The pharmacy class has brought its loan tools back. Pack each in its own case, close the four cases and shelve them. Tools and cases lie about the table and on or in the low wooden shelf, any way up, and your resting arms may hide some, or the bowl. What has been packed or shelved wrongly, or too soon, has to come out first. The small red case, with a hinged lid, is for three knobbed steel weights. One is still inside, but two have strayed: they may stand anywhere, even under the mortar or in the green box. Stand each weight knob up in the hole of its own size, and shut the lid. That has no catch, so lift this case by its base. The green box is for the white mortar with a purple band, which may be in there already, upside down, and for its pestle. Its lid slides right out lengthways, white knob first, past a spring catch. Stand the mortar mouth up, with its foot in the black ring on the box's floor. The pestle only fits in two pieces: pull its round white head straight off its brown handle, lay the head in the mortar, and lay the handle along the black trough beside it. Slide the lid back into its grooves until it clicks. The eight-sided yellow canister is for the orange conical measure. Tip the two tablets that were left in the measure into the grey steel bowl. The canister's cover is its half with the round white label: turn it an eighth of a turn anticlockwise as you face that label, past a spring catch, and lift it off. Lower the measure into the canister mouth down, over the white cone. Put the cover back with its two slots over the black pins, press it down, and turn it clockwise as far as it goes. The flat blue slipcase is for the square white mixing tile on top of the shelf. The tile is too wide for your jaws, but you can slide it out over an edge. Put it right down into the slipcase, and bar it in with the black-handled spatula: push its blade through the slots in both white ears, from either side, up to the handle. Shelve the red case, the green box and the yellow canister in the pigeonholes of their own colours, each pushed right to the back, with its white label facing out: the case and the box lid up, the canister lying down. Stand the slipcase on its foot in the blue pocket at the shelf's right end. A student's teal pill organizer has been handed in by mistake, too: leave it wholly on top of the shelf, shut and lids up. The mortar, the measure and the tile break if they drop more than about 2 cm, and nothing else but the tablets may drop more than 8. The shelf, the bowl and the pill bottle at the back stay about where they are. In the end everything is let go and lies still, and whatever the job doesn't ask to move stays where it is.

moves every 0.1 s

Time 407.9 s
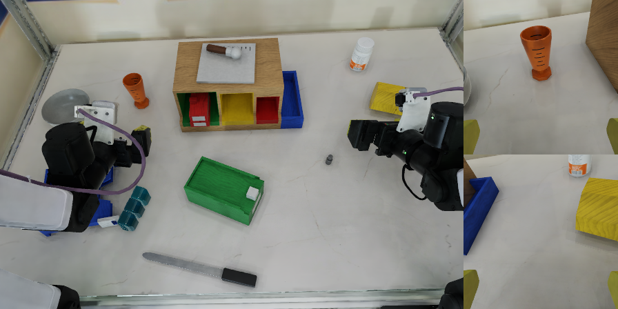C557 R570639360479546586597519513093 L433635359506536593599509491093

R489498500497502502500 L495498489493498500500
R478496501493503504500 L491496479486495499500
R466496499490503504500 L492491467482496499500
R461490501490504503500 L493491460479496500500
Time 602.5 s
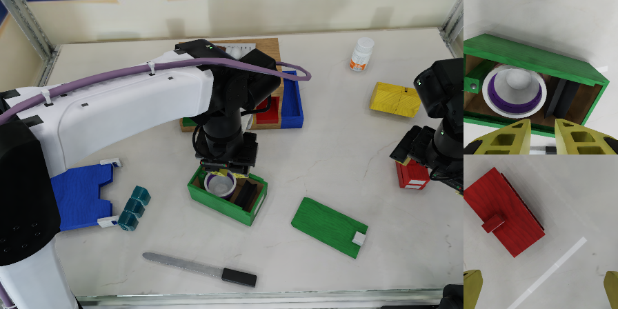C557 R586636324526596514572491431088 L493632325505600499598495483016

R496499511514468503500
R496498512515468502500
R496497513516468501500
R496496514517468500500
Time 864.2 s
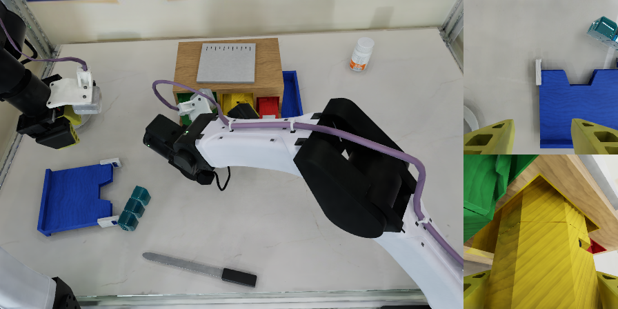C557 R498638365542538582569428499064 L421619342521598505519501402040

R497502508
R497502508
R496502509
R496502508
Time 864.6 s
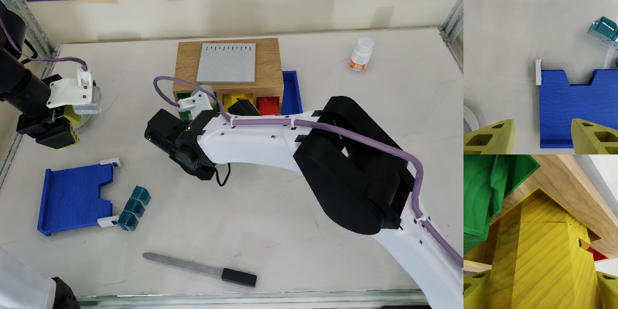C557 R498638367542538582569427498064 L421619342521598505519501402040

R496502505
R496502502500499503490
R496502501499499503490
R496502501499499503490
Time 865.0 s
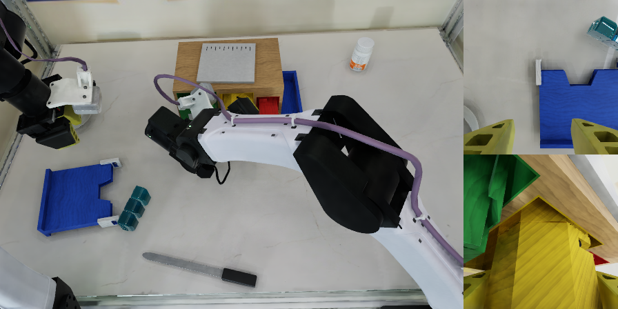C557 R498638368542538583569428498064 L421619342521598505519501402040

R497503501
R497503500
R497502500
R498502499
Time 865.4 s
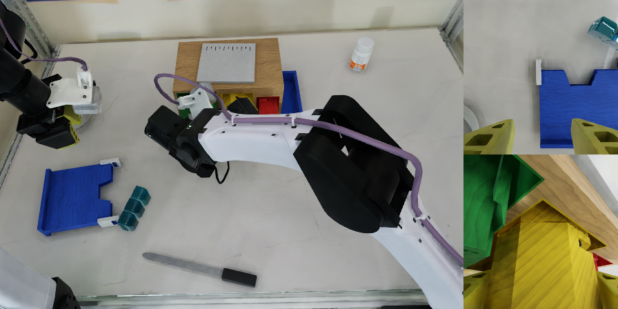C557 R498639368541539583570429499064 L421619342521598505519501402040

hold
hold
hold
hold
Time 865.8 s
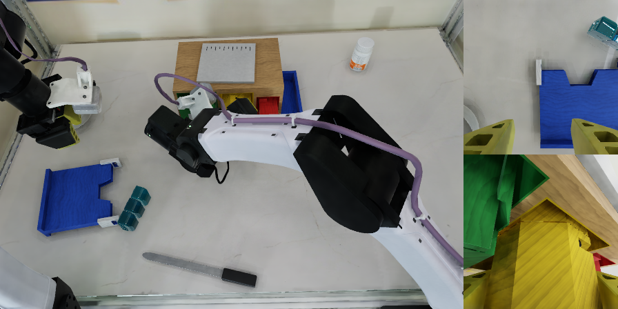C557 R497639368540540583571429500064 L421619342521598505519501402040

hold
R500499500501500500514
R500500500501500500508
R501500500500500500507
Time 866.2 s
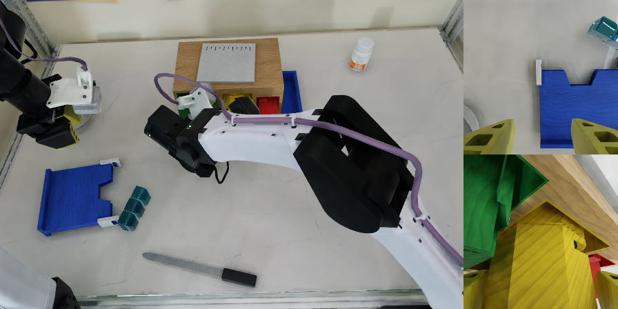C557 R497639368540540583571429499073 L421619342521598505519501402040

hold
hold
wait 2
R502499489501500498500
R503498481
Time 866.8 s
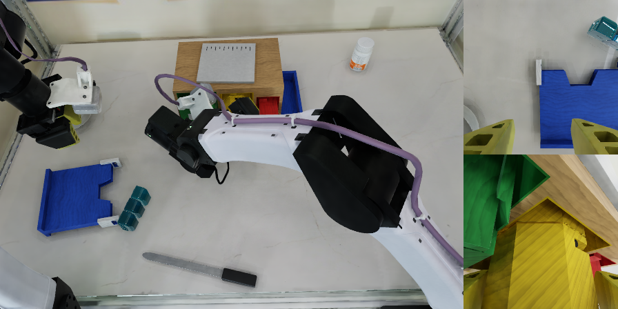C557 R498640368541539583570429499072 L421619342521598505519501402040

R504496475502500497500
R501491476
R499485477
R500483480
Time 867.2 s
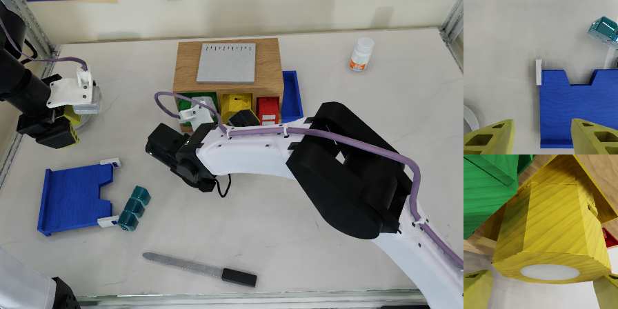C557 R498642363541537583569428498072 L421619342521598505519501402040

R503483482
R503484482
R504485485
R502486486
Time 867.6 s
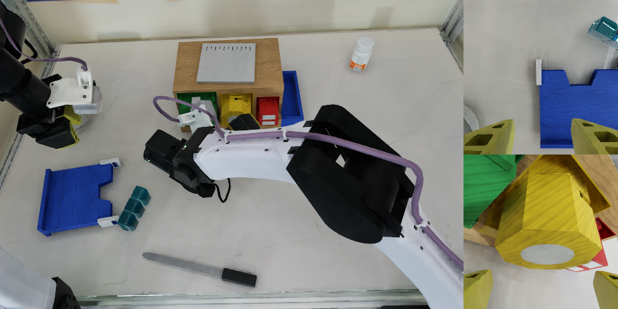C557 R498642360541537583570429497072 L421619342521598505519501402040

R502486487499500500500
R500487488
R497488490498500501500
R497487491
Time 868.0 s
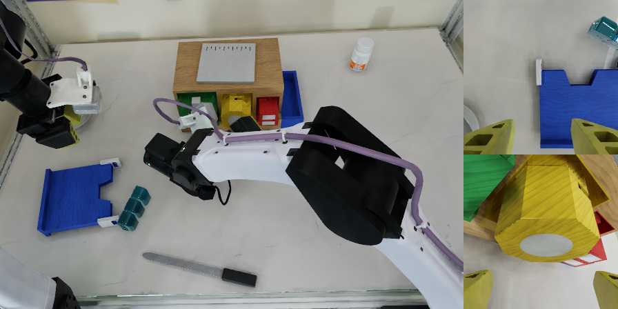C557 R498642359542537583570429497072 L421619342521598505519501402040

R496487493
R497488493498499501460
R497489493498499500460
R497489493498499500468
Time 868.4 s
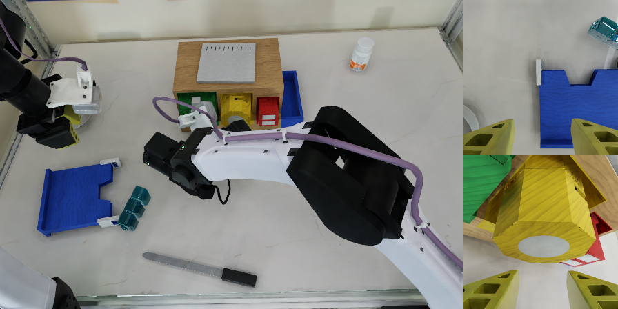C557 R498641359542537583570429497030 L421619342521598505519501402040

R497489493498499500487
R497490494498499501493
R498492495
R500493498
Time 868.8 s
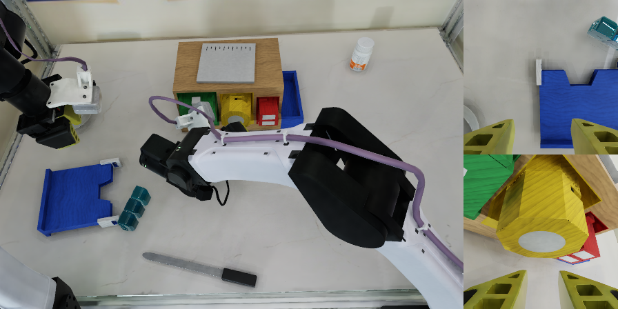C557 R497640357541538583570429498021 L421619342521598505519501402040

R500495500
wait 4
R500502503
R500502506
R499503509500500501500
